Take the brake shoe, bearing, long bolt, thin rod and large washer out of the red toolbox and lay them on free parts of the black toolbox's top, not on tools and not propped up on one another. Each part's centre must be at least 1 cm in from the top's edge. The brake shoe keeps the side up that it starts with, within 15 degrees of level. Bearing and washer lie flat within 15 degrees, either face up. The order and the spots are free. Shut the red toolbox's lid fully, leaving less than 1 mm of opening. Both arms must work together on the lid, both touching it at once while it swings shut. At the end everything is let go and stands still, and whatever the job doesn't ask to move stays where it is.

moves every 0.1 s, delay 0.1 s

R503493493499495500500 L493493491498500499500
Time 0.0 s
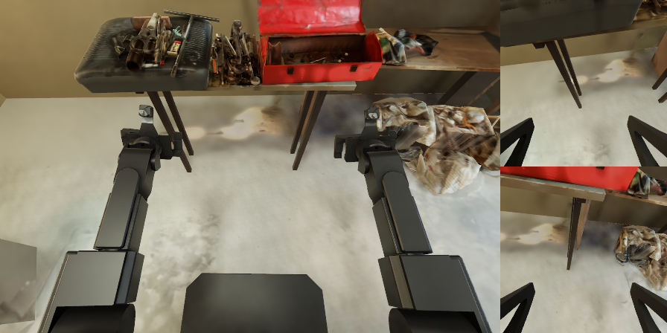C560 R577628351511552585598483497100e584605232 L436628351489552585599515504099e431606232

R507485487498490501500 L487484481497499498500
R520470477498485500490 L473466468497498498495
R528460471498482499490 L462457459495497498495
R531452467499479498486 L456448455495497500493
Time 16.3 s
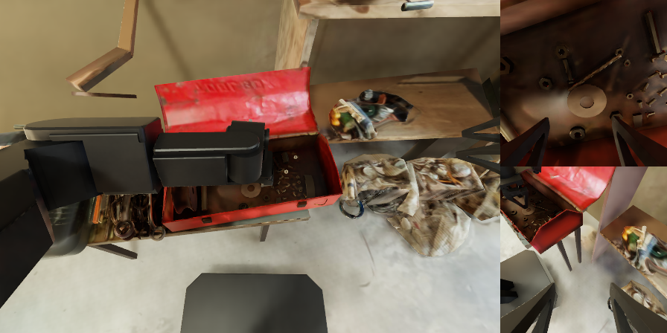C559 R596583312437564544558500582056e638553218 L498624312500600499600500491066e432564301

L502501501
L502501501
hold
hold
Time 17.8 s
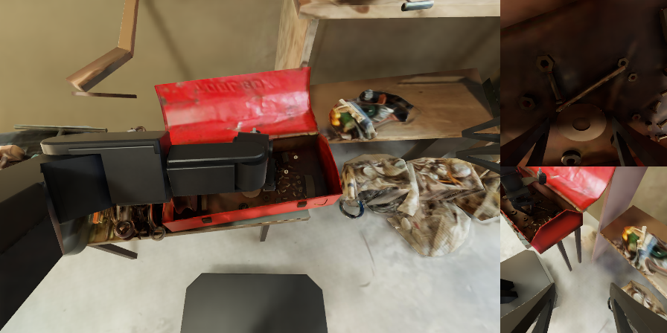C559 R596583312437564544557500582056e638553218 L500632312499600500600501490065e435569299

L499507497
L499507497
L498507497
L498507497
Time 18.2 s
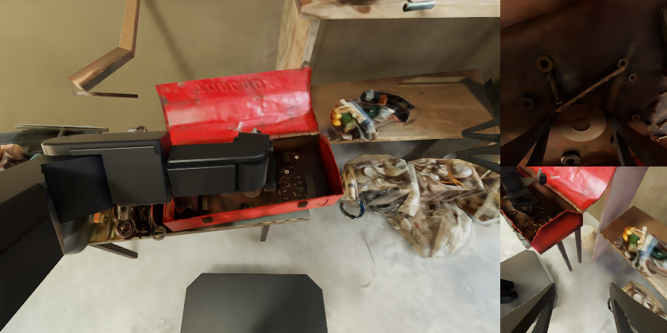C559 R596583312437564544557500582056e638553218 L501632312500600500600500490065e435569298

L498507497
L498507497
L498507497
L498507497499499499500
L498507498499499499460
L497507497499499500460
L497506495499500500460
L498506494499500500460
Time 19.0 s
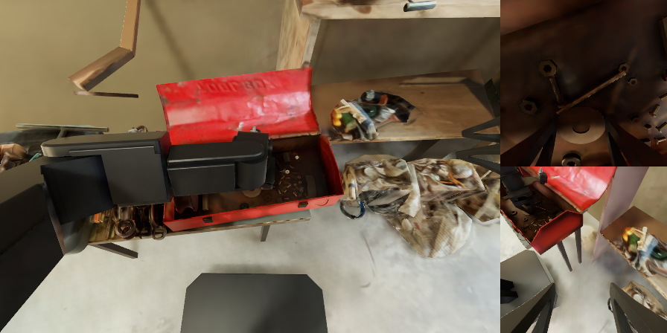C559 R596583312437564544558500582056e638553218 L501633313500600501600500491051e435570298

L497506494499500500460
L498506494498500500460
L498492494
L498479494
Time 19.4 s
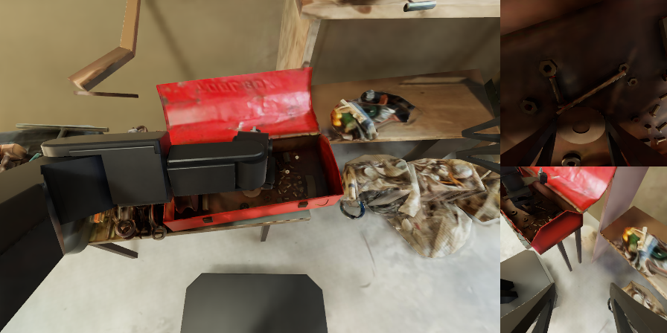C559 R596583312437564544558500582056e638553218 L500632313500600500600500492050e435568300

L499461497
L501447501
L501464501502502498490
L501487498501502498490
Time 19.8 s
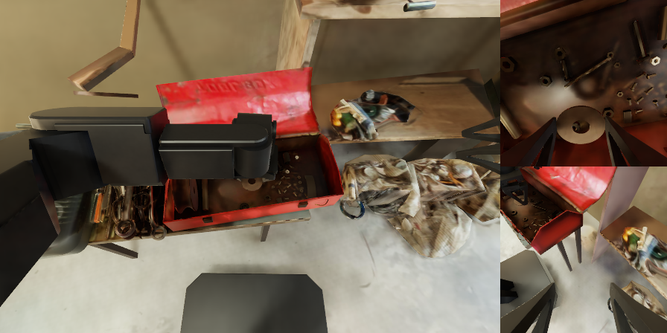C559 R596583312437564544558500582056e638553218 L502616314500600501600500491050e435560304

L498504491
L498504492
L498502494e498499500
L498502495
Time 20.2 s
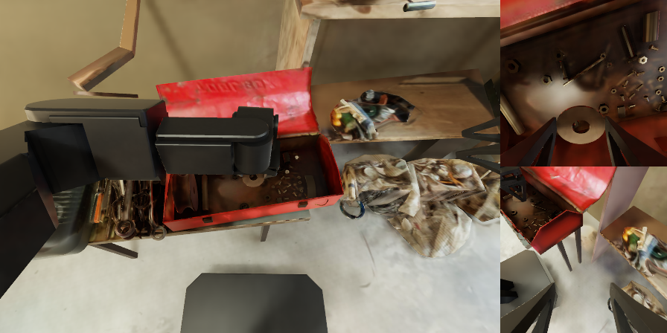C559 R596583312437564544558500582056e638553218 L502617312501600499600499491050e435558305

L497499500
L497501500
L498501500
hold
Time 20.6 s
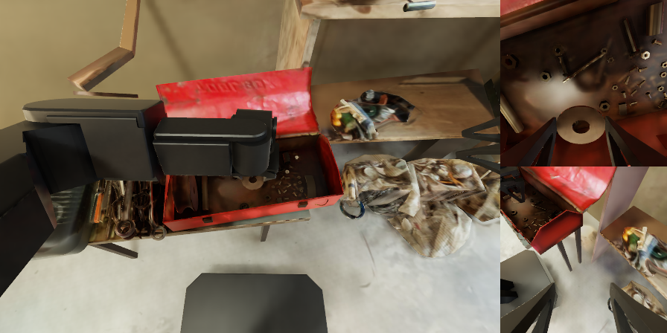C559 R596583312437564544558500582056e638553218 L501617312501600499600499491050e435558305

hold
hold
hold
hold
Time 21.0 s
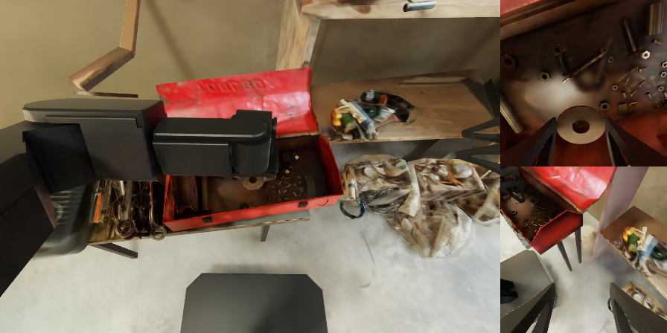C559 R596583312437564544558500582056e638553218 L501617312501600499600499491050e434558305

L487493498
L475485495
L456474494501501501490
L447468491
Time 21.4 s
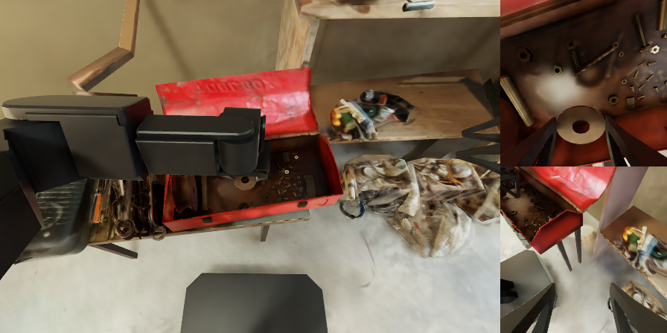C559 R596583312437564544558500582056e638553218 L492612310501600499600499491050e425553304

L441466487
L439467485
L437472483e436462468
L436476483e435461458
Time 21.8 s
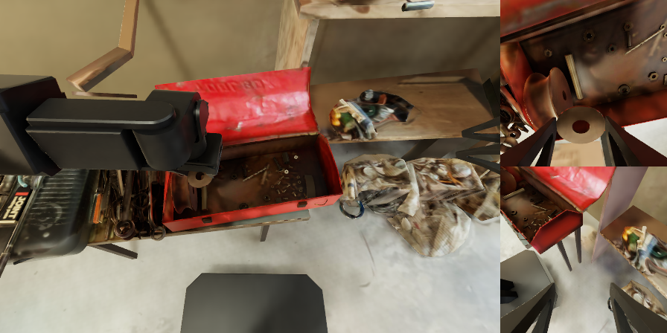C559 R596583312437564544558500582056e638553218 L467601304500600496600500491050e401541295

L434480486503501500490
L433487482
L432491480
L432492481
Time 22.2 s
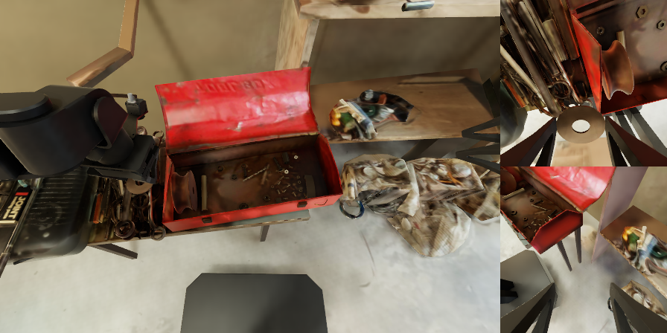C559 R596583312437564544558500582056e639553218 L440595299500600499599500488050e378527272

L431495479500499500490
L429495480
L426496481500496502490
L423496484500495503490
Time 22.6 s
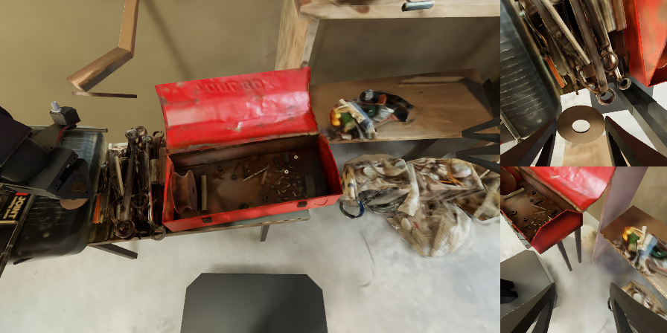C559 R596583312437564544558500582056e639553218 L415592290502600500599498484050e366513242

L423496484499496502490
L421497483499495502490
L419498484500495503490
L419498483499495503490
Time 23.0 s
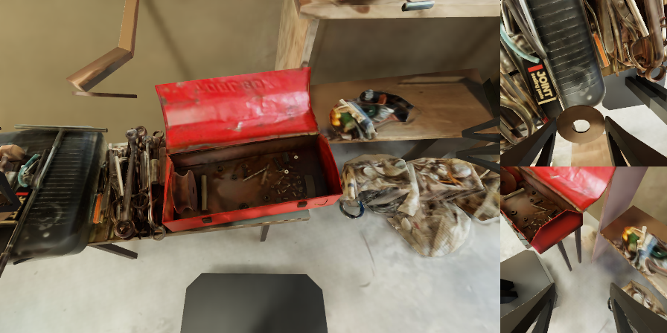C559 R596583312437564544558500582056e638553218 L389589283503600501598497483050e365503221

L417501485499495503490
L415503488499495503490e503488496
L414504488498495503490e501492506
L413502488498495504490
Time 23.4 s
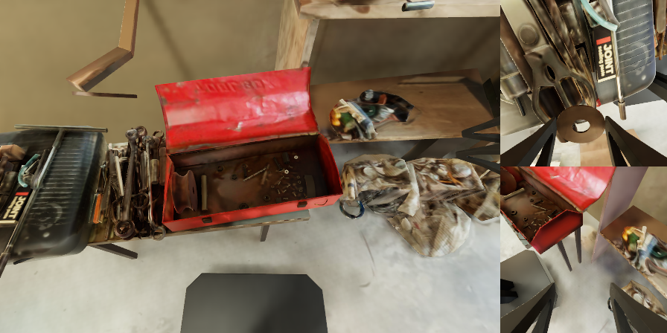C559 R596583312437564544558500582056e638553218 L362590278503600498598497482050e366498214

L413500492501495504490
L414501492500495503490
L427513493499495503490
L440523496499496503490
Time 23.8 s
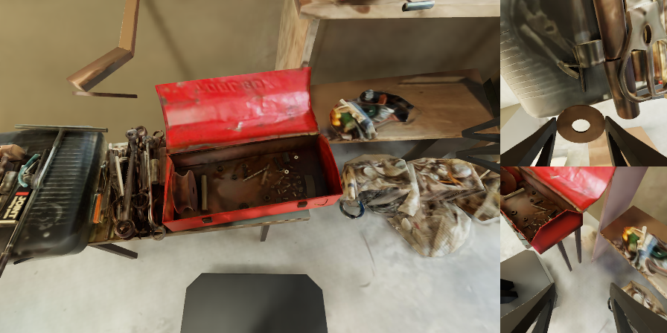C559 R596583312437564544557500582056e638553218 L332588275501600502599499485050e366500220

L465535494497498502490
L479542496498497502490
L493539495497499501490
L497534496496500501490
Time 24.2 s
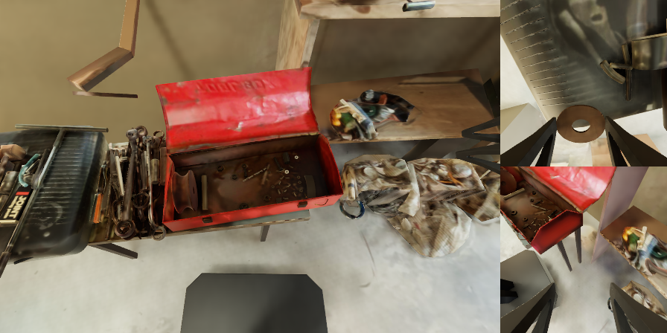C559 R596583312437564544558500582056e638553218 L323601274500600502599500486050e364507230

L498525498
L497523497
L497515498498500501514
L498509498498500501511
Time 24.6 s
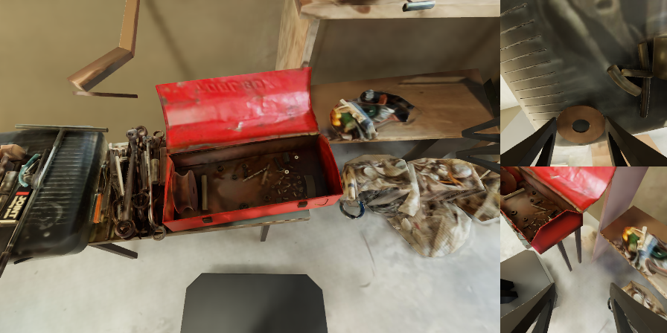C559 R596583312437564544558500582056e638553218 L323608274500600501599500486051e364510234

L498505499498500501510
L498505499
L498505499
L499505500
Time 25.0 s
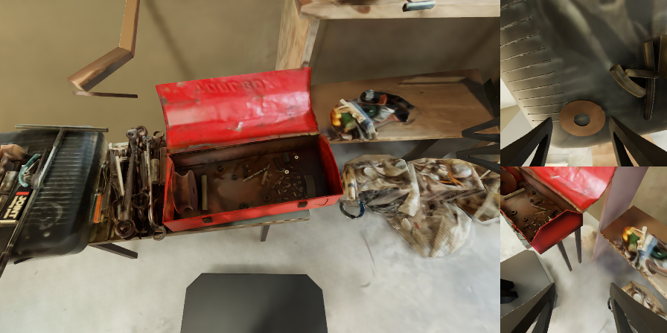C559 R596583312437564544558500582056e638553218 L323608274499600501599501487060e364511235

L501505500
L501503499
L500502499
hold
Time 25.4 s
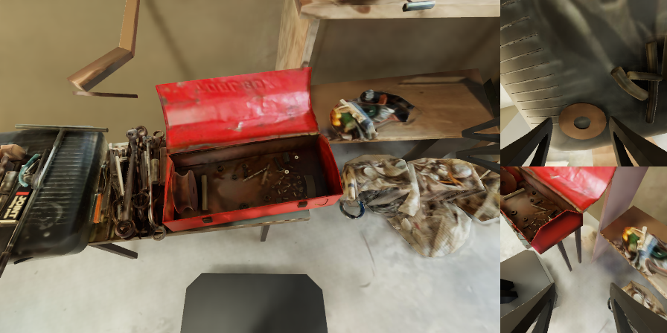C559 R596583312437564544558500582056e638553218 L323609274499600500599501486060e364511235

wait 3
L500485500500501500500
L500470500500502500500
L508450507504505499500
L515436507505507499500
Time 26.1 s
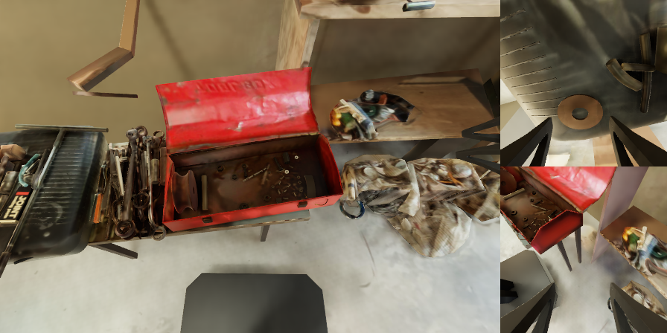C559 R596583312437564544558500582056e638553218 L324602273499600495598500483060e364508231

L539453509505508500493
L563478516505509499493
L586495516502514496493
L588497517502514496500
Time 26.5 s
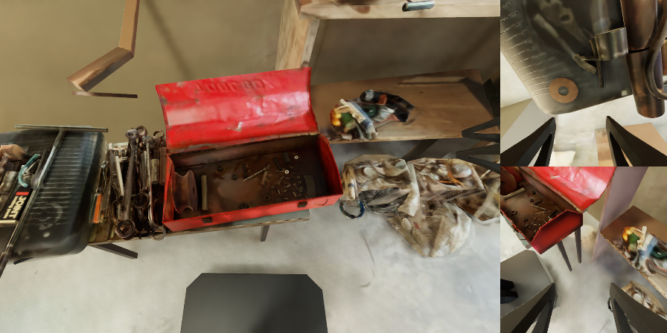C559 R596583312437564544557500582056e638553218 L340591275497600497597502477052e365500219

L585496515502513497495
L580493512503512498500e503491496
L578494513503512498495e501496503
L578498512500512498500
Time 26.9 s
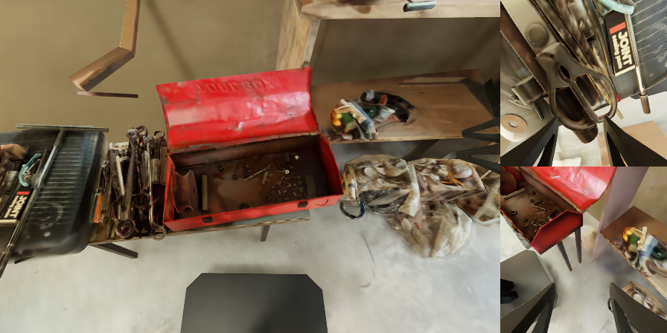C559 R596583312437564544558500582056e638553218 L369591281498600499593502464046e366499219

L578501520501512498495
L581503529502513497500
L582504531502513496495
L578502531503512497500
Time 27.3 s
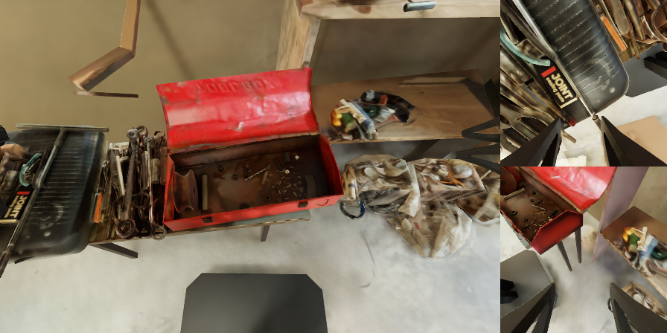C559 R596583312437564544558500582056e638553218 L395594288497600497589501455040e365507230

L576501530503512497495
L576501529503512497500
L574500529503511497495
L573500529502511497500
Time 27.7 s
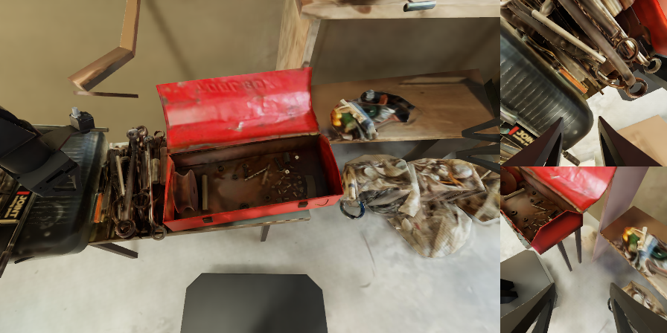C559 R596583312437564544558500582056e639553218 L422597299497600497583501444034e368523252

L572500528502511497495
L571502528502510497500
L569505525501509498495
L566506525501508499500
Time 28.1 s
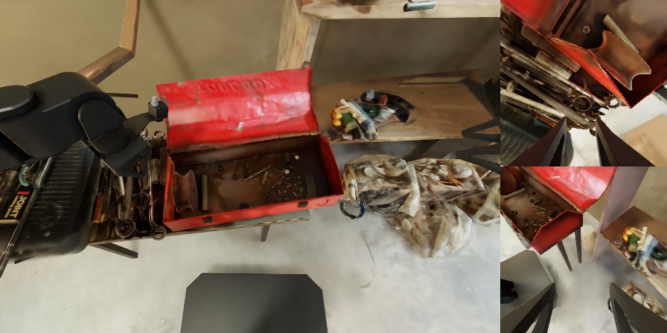C559 R596583312437564544558500582056e638553218 L450599308499600498575500434029e382536276

L566507523501509500495e551511558
L566507521501508500500e555504555
L565507521501508500495
L566508521501508500500
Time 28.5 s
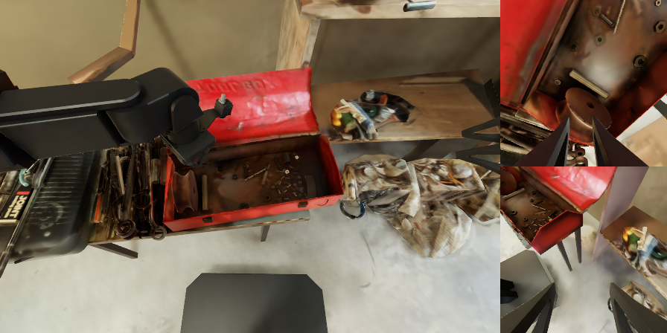C559 R596583312437564544558500582056e638553218 L477603315499600499566500425023e403543296

L560517520501507500495
L556522521501507500500e558498530
L537533516500506501500e545497521
L520537515502506503500
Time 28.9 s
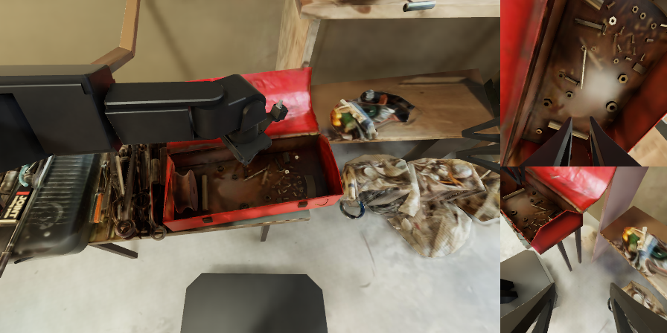C559 R596583312437564544558500582056e639553218 L501612320501600499556498417018e423547306

L506535511501503502500
L500535504499502502500
L498521501e506501502
L500506501e504495503
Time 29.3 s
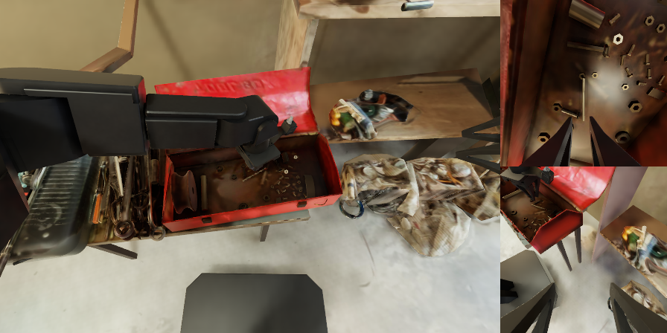C559 R596583312437564544558500582056e638553218 L502625322499600499553500415018e430549308

L500497503
L501494507
L501494506
L501494506
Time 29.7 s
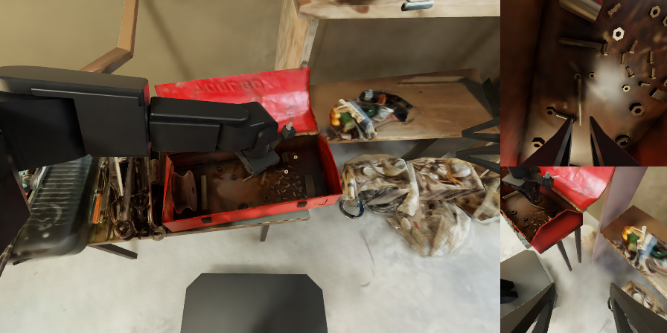C559 R596583312437564544558500582056e638553218 L502625321498600499552500415018e431548309

L501496504
L501498502
hold
hold
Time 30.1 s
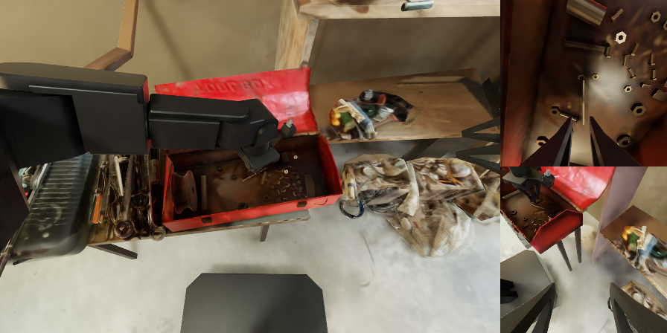C559 R596583312437564544558500582056e638553218 L502624322498600500552500415018e432548309

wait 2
L501509500
L503517499
L502522497
L501523493
L498522493
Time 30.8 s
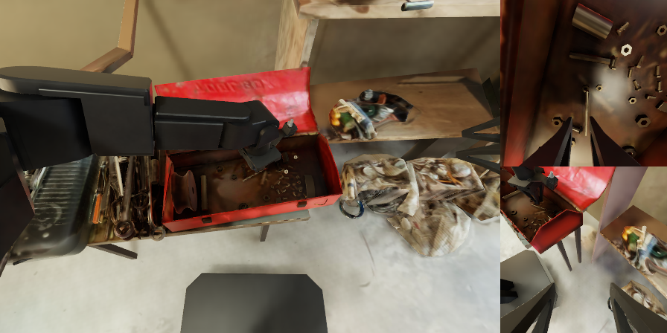C559 R596583312437564544558500582056e638553218 L504628324500600501553501415018e433549309

L498519495e506504500
L499514495e505501501
L498508494
L499504497
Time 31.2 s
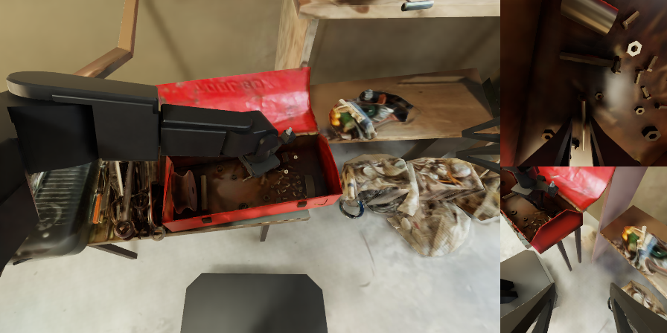C559 R596583312437564544558500582056e638553218 L503632323500600500553500415018e435551309

L499504497
L499504496
L499504496
L499504496
L499503497
L499503497
L499503498500501500482
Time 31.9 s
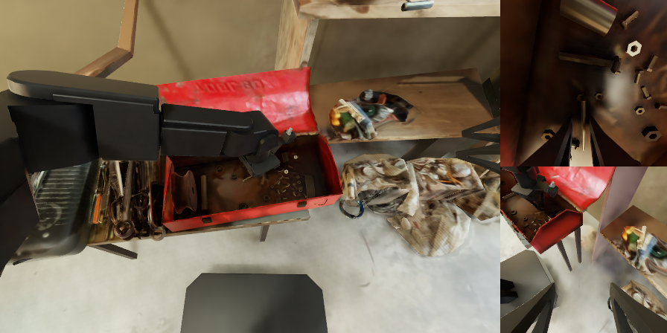C559 R596583312437564544558500582056e638553218 L503632323499600500553501415018e435551309

L499503498500501500482
L496503500500499501493
L495503501
L495503501
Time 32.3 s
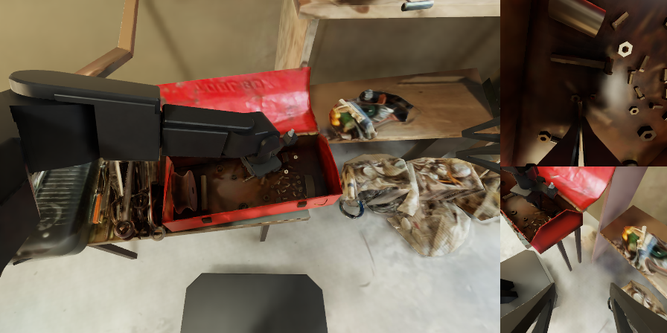C559 R596583312437564544558500582056e638553218 L504632322500600500551500414003e435550309

L495503501
L495489501
L495476501
L499457501
L501445501
L500462503501501497498
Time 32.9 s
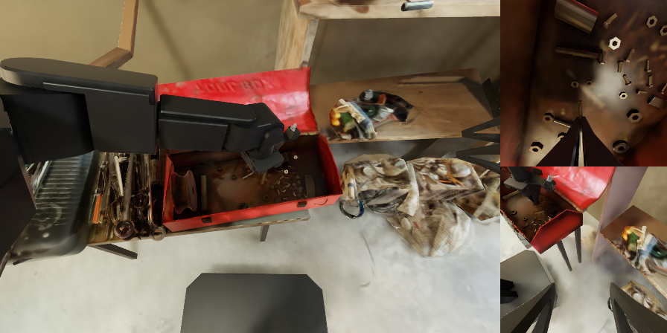C559 R596583312437564544558500582056e638553218 L504621322497600499552501415003e435546310

L499484502e493488502
L497499497e496496500
L495500498
L497496501
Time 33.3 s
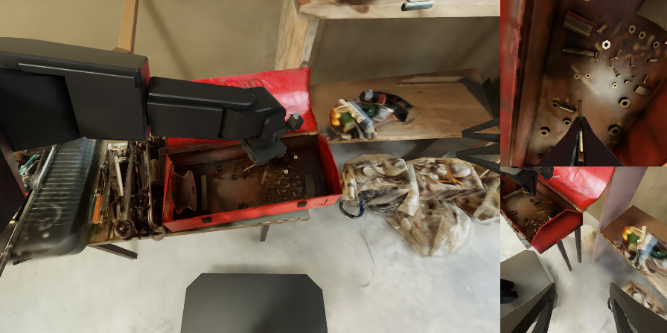C559 R596583312437564544558500582056e638553218 L505618322499600499552500414003e433542311

L498496501
L498497501
L498498501
hold
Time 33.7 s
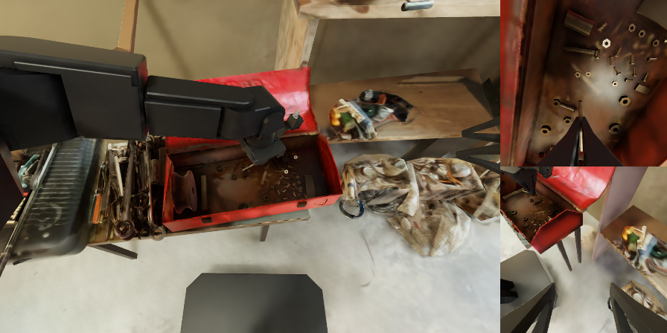C559 R596583312437564544558500582056e638553218 L504617322499600499551500414003e433541311

hold
hold
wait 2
L489494497501498500498
L476488494501496501498
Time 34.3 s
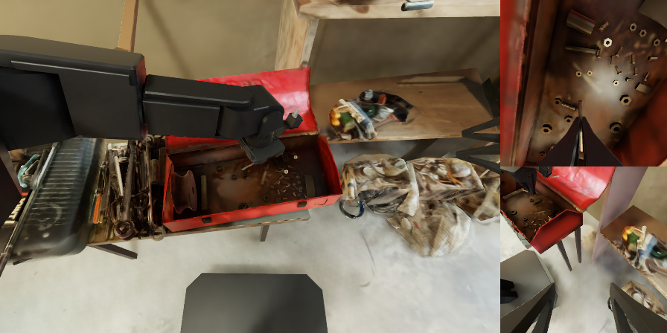C559 R596583312437564544558500582056e638553218 L503616322499600500553500415002e429540310

L457480489501495501498
L448474486501493501498e452472487
L442470483501493501498e447467481
L440469482502494502498
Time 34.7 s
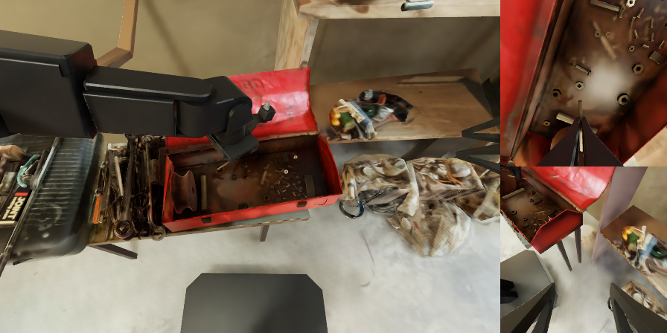C559 R596583312437564544558500582056e638553218 L483606319498600501562503421002e413533305

L438476481501493502498
L436481481500493502498
L434485487500493502498
L432489490500492502498e453474452
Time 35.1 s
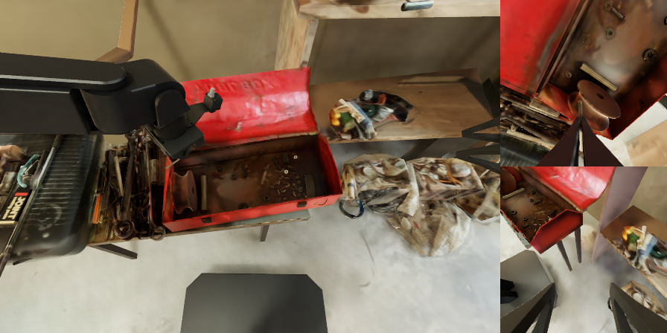C559 R596583312437564544558500582056e638553218 L458597314496600503569505428002e392522291

L430494493501491502498e458476449
L429495495501491503498
L429497495500490503498
L428498497501489503498
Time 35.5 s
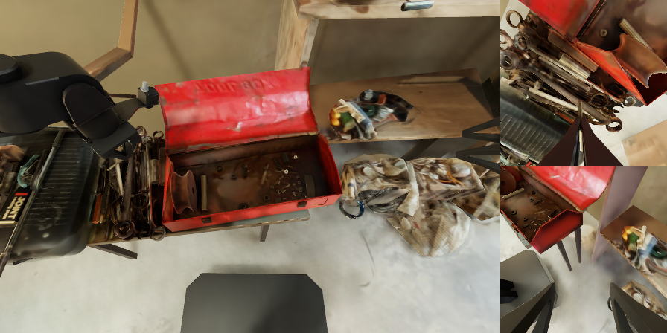C559 R596583312437564544558500582056e638553218 L432593310494600502576506435002e376514270

L424497501502488503498
L422497500501488503498
L421497501501488504498
L422497501501488504498
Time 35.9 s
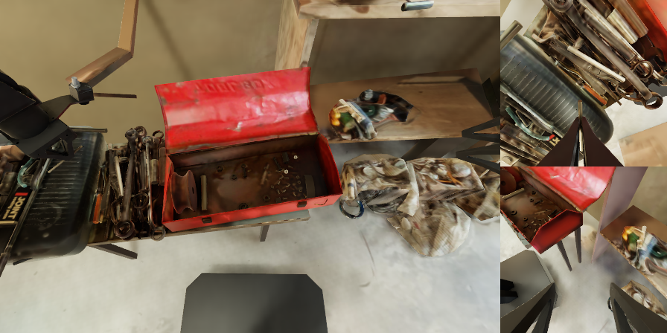C559 R596583312437564544558500582056e638553218 L405591310492600503583509445002e367510251

L422497500501488503498
L420497500502487503498
L419497498502486504498
L419497496501487504498
